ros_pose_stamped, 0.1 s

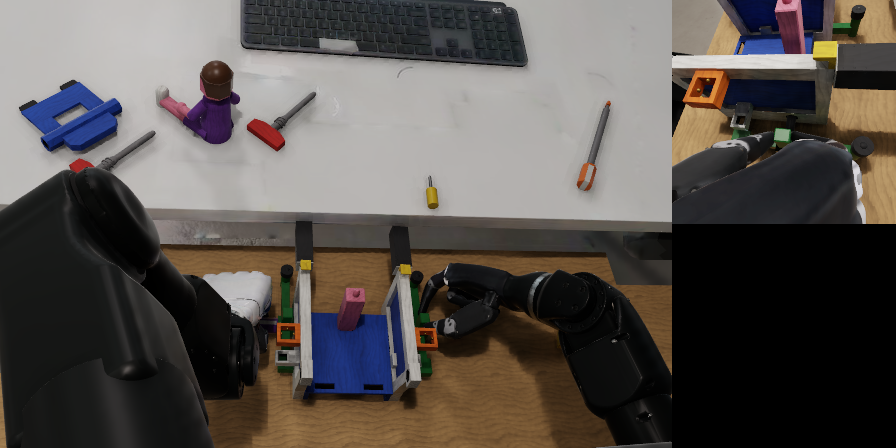R 434 -38 -78, -25 70 -67, 97 18 -19, 13, tips -22 95 165, -22 132 173, -27 102 120, -46 104 116, -64 103 111. L 429 155 -103, 7 -31 -95, 100 7 5, 17, tips -5 95 163, -4 135 174, 7 99 121, 26 105 118, 44 109 116. Camera 8 192 713, 57 -13 -81, -2 -99 14
right_pose: {position: {x: 0.4343, y: -0.0383, z: -0.0785}, orientation: {x: -0.614, y: -0.677, z: -0.190, w: 0.360}}
right_gripper: {position: 0.0133}
right_thumb: {thumb_x: -0.0215, thumb_y: 0.0948, thumb_z: 0.1654}
right_index: {index_x: -0.0224, index_y: 0.1324, index_z: 0.1728}
right_middle: {middle_x: -0.0270, middle_y: 0.1019, middle_z: 0.1204}
right_ring: {ring_x: -0.0456, ring_y: 0.1041, ring_z: 0.1159}
right_little: {little_x: -0.0639, little_y: 0.1025, little_z: 0.1111}
left_pose: {position: {x: 0.4292, y: 0.1550, z: -0.1033}, orientation: {x: 0.676, y: 0.720, z: -0.090, w: 0.131}}
left_gripper: {position: 0.0165}
left_thumb: {thumb_x: -0.0053, thumb_y: 0.0950, thumb_z: 0.1631}
left_index: {index_x: -0.0044, index_y: 0.1348, index_z: 0.1736}
left_middle: {middle_x: 0.0066, middle_y: 0.0992, middle_z: 0.1215}
left_ring: {ring_x: 0.0257, ring_y: 0.1055, ring_z: 0.1181}
left_little: {little_x: 0.0443, little_y: 0.1086, little_z: 0.1156}

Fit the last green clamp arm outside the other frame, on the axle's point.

right_pose: {position: {x: 0.4343, y: -0.0297, z: -0.0776}, orientation: {x: -0.615, y: -0.676, z: -0.189, w: 0.361}}
right_gripper: {position: 0.0000}
right_thumb: {thumb_x: -0.0215, thumb_y: 0.0946, thumb_z: 0.1655}
right_index: {index_x: -0.0224, index_y: 0.1325, index_z: 0.1729}
left_pose: {position: {x: 0.4293, y: 0.1549, z: -0.1032}, orientation: {x: 0.676, y: 0.720, z: -0.090, w: 0.131}}
left_gripper: {position: 0.0000}
left_thumb: {thumb_x: -0.0053, thumb_y: 0.0943, thumb_z: 0.1633}
left_index: {index_x: -0.0044, index_y: 0.1343, index_z: 0.1734}
left_little: {little_x: 0.0443, little_y: 0.1086, little_z: 0.1157}
